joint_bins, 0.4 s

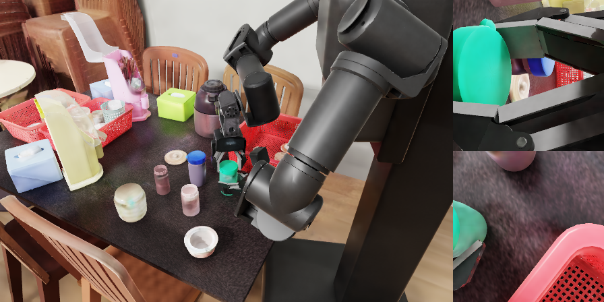R joints 125 -162 -79 -119 -154 -87 -72, 273 -12 98, 0 0 -100, -96 -29 0, 59. L joints 145 151 60 -84 38 -36 61, 275 -13 41, 83 -48 -29, -50 -86 0, 55. Camera 169 759 700, 12 -81 -57, -99 -14 0

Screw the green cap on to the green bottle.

120 134 135 125 127 154 127 203 128 128 128 128 128 128 128 103
